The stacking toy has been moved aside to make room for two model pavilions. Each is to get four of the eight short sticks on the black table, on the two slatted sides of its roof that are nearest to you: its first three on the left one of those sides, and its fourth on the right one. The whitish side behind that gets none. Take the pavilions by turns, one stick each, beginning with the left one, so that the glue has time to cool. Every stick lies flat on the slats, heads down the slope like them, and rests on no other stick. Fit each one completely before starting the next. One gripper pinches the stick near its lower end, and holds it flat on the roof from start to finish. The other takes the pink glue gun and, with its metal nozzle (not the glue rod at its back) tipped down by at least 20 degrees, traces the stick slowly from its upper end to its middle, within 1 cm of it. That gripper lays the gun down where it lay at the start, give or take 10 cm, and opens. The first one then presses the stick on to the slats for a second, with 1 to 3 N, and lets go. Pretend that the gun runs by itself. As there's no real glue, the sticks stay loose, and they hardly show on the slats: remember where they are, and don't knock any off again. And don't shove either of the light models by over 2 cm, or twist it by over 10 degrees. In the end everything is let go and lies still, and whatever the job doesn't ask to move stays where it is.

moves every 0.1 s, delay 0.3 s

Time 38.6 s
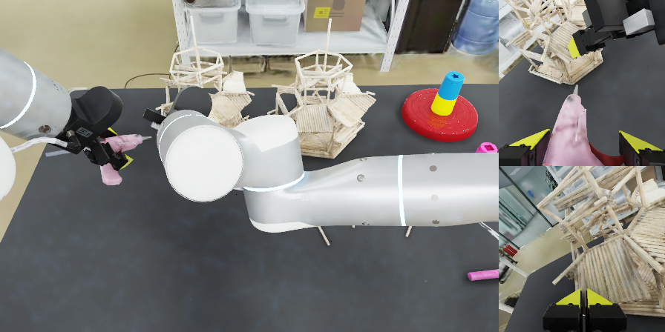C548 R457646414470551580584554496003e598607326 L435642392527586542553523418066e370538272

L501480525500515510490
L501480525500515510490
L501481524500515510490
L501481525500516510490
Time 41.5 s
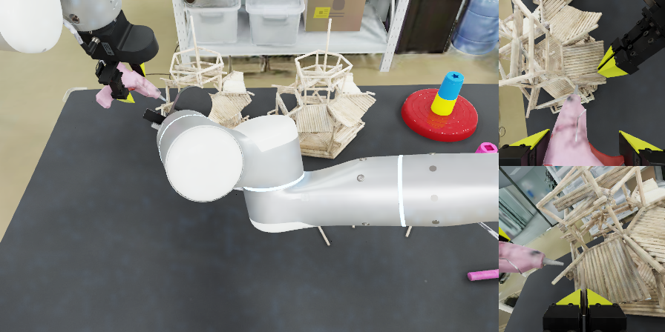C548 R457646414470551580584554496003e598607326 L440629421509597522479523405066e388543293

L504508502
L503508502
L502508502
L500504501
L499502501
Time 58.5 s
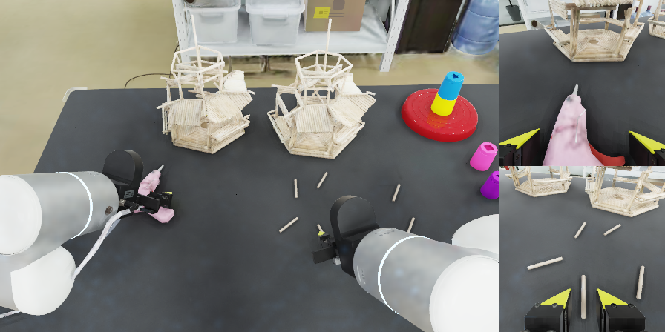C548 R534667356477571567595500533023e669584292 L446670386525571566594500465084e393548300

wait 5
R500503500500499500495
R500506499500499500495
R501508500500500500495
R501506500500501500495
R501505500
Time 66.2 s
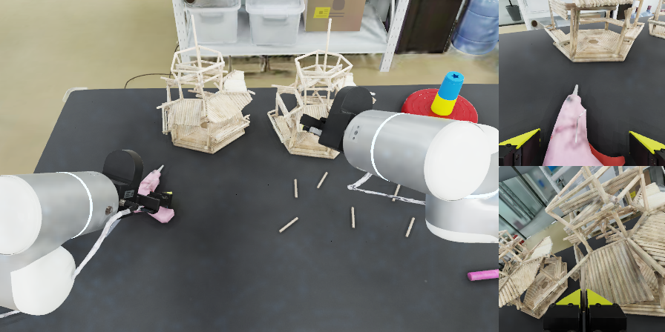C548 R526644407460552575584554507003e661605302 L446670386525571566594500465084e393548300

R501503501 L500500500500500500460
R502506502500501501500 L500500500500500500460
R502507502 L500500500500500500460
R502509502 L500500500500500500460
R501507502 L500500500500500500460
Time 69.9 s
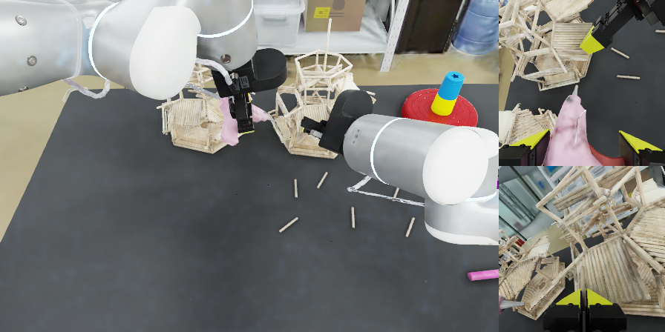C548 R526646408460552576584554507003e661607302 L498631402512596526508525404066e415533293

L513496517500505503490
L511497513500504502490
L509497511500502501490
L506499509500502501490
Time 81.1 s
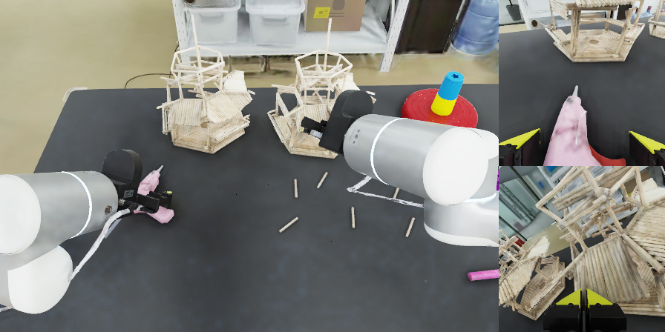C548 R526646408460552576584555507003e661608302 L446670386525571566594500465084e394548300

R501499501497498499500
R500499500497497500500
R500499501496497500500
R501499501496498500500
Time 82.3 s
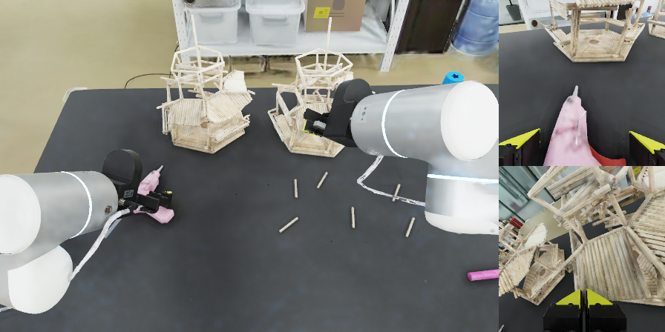C548 R526646408454562564584554507003e660601303 L446670386525571566594500465084e394548300

R499498499497497500500
R499498499497498500500
R499498499496498500500
R499498500496497499500
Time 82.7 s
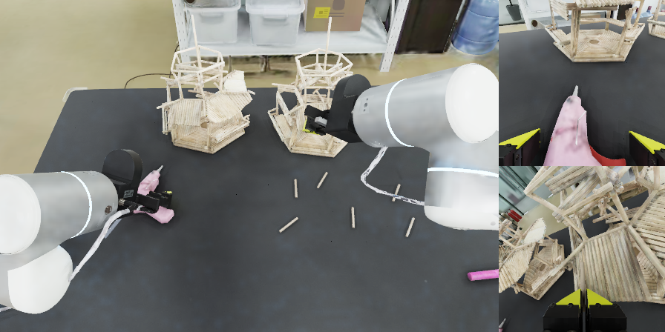C548 R526646408453566559584554507003e659598304 L446670386525571566594500465084e394548300

R499498500
R499498500
R499498499
R499498499
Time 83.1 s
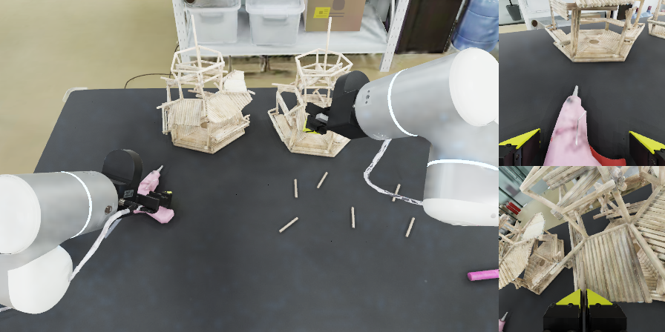C548 R526647408451569554584554507003e658595304 L446670386525571566594500465084e394548300

R499498500
hold
hold
hold
hold
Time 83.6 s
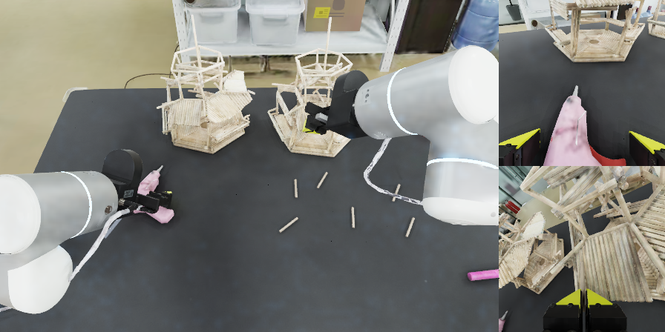C548 R526646408451569554584554507003e658595304 L446670386525571566594500465084e394548300

R500499500500500501514
R499499500500500501507
R499499500
R499499500
R502495495
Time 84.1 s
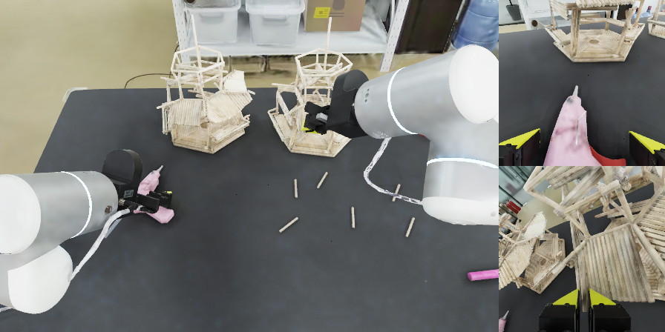C548 R526646408451569554584554507010e658595304 L446670386525571566594500465084e394548300

R505491491
R508492478500500499500
R510495468501501498500
R507498473
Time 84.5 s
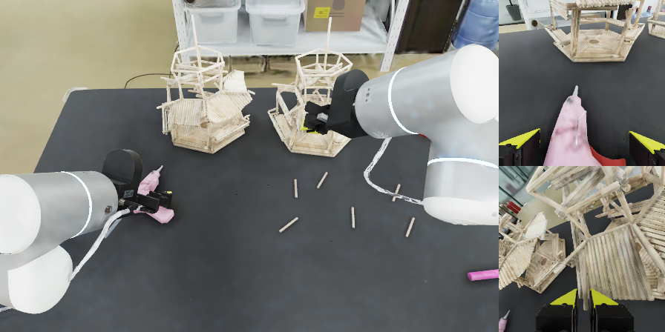C548 R526645407451569554584554507011e659594303 L446670386525571566594500465084e394548300

R510506475501502495513
R516512473502504490513
R513512471502503490508
R514514471503504489500
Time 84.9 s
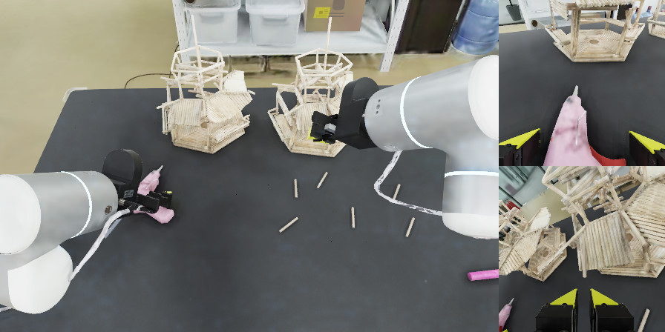C548 R529644398454569555585552506013e664590299 L446670386525571566594500465084e394548300

R517517470503505486500
R511513474502502489500
R508511473503502490500
R515515473503505487500
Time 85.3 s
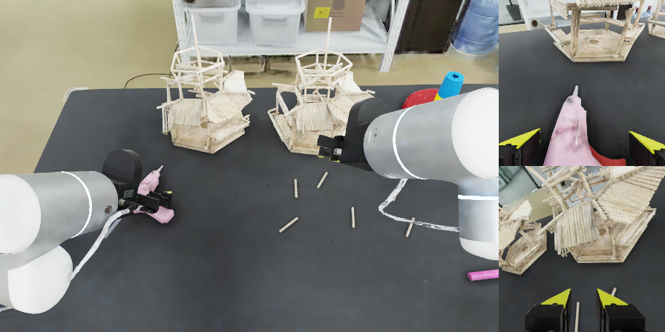C548 R536649389470573561593538501023e667585294 L446670386525571566594500465084e394548300

R509514474502503489500
R507512473503502490500
R512514473503503488500
R509514474501502489500
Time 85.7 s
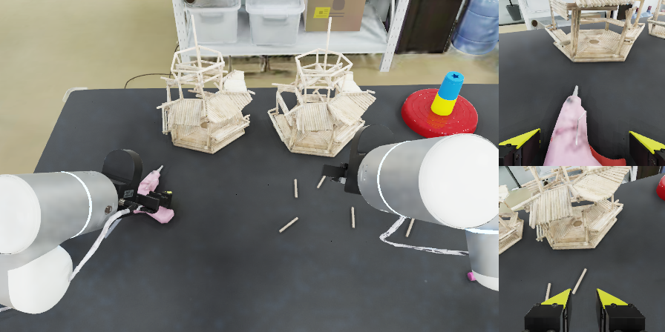C548 R542654380486574566597522496023e667580292 L446670386525571566594500465084e394548300

R504513479501501493500
R504514484502501495500
R505515486501501495500
R503514488500501495500
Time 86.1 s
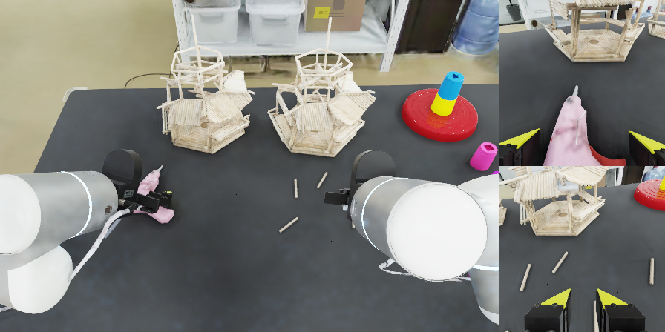C548 R546659372500573569599508491023e665576293 L446670386525571566594500465084e394548300

R500510490500501497500
R498507493
R499507495
R500508498
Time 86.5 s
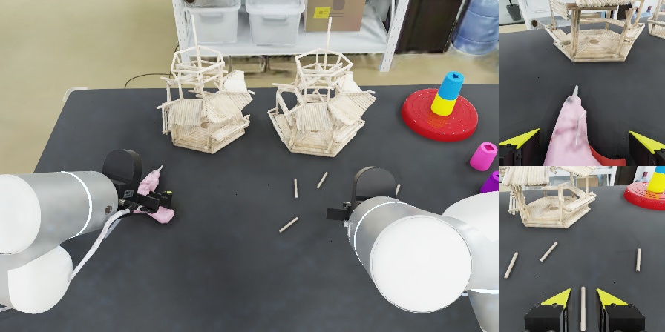C548 R549663368507571570599502489023e664576294 L446670386525571566594500465084e394548300

R500509498500500499500
R500510498
R500510497
R500507498
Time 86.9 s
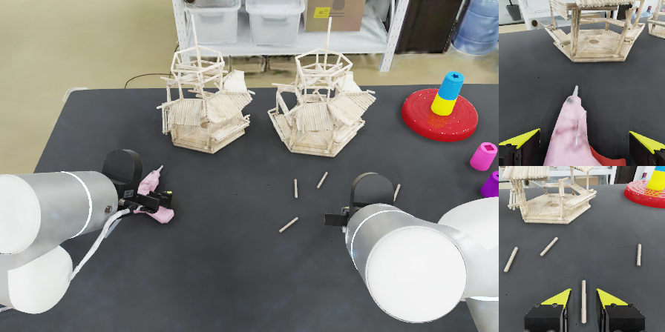C548 R549665367507570571599501489023e663576295 L446670386525571566594500465084e394548300

R500505498
R500503499
R500502499
R500502499
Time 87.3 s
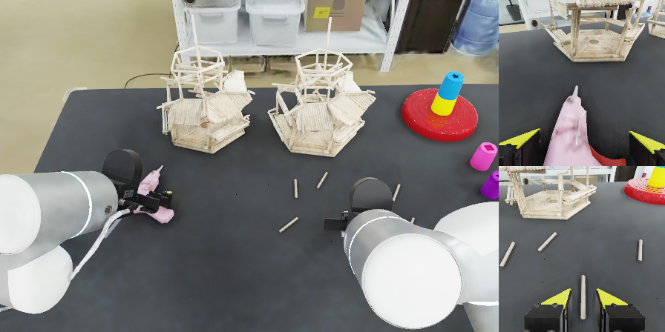C548 R549667366508570571599500489023e662577296 L446670386525571566594500465084e394548300

R500502499
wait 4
R500503499500500500495
R500505498500500500495
R500507498499500499495
R500505498499500499495
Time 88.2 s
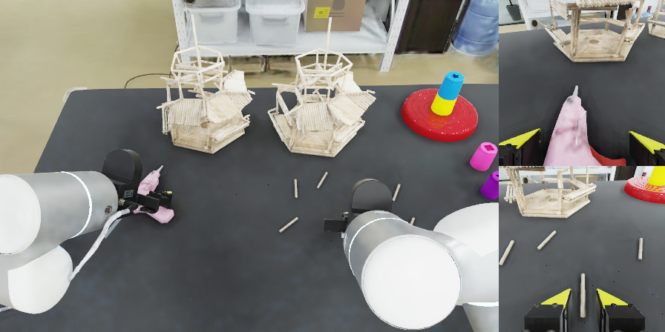C548 R549668366508570571599500489022e662578296 L446670386525571566594500465084e394548300

R499504499
R499503500
R500504500
R500503500
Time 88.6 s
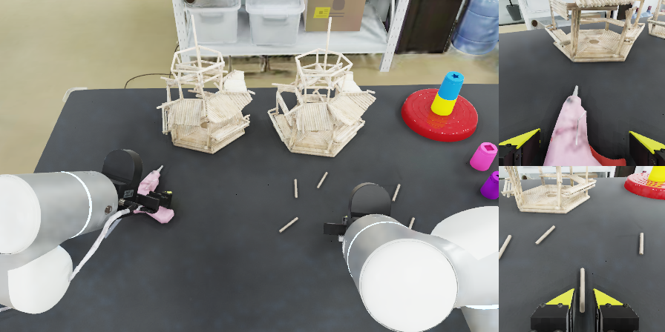C548 R549670365508571570599500488015e662579297 L446670386525571566594500465084e394548300

R500502501500501500495
R501501501500501500495
R500501500500500500495
R500501500500500500495
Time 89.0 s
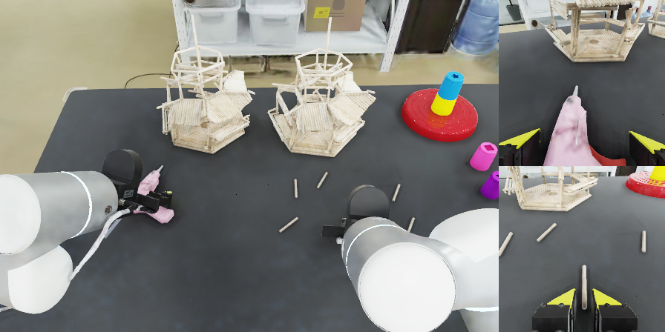C548 R548671365508571570599500489014e662579297 L446670386525571566594500465084e394548300

R501501500500500500495
R501501500500500500495
hold
hold
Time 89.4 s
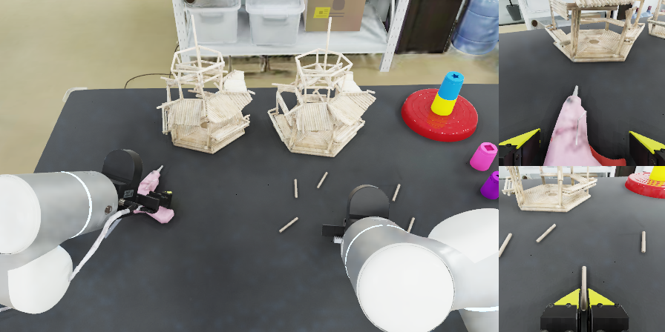C548 R548671365508571570599500488004e662579298 L446670386525571566594500465084e394548300

hold
R501501500500500500508
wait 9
R497495502
R493489503
R480479509501500502500
R467471514502499504500
R460472518503499505500
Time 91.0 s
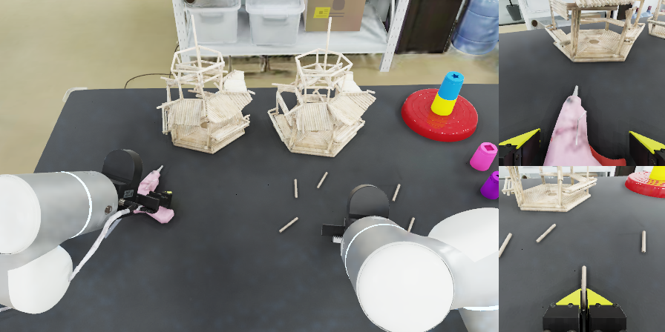C548 R548671365509571570599500488003e661579298 L446670386525571566594500465084e394548300

R460477518503499506500
R462482516503499506500
R462484516503499506500
R461486516503498506500
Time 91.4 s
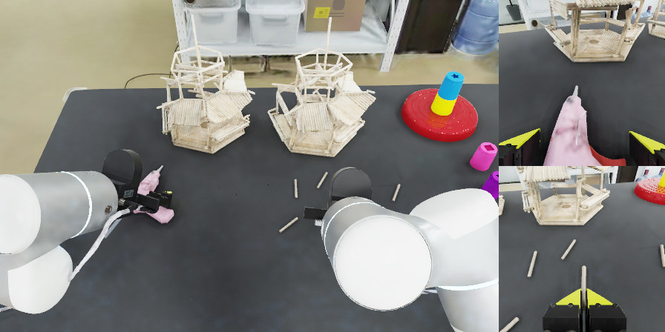C548 R538664370506571570599505488003e656579303 L446670386525571566594500465084e394548300

R461486517503498506500
R463486517502499506500
R462486517502500506500
R462485516503500506500
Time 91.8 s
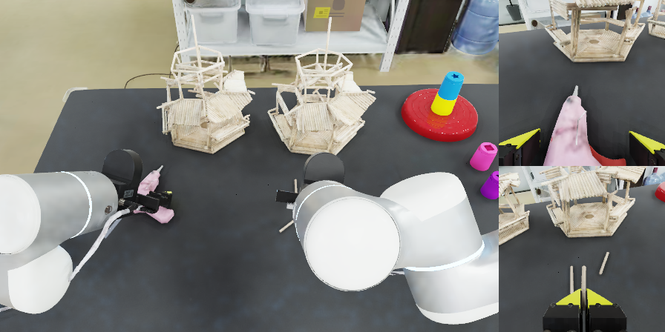C548 R525659376499569572599513489003e648582309 L446670386525571566594500465084e394548300

R461486515503499506500
R461486515503498507500
R463486516502499507500
R464487517502500506500
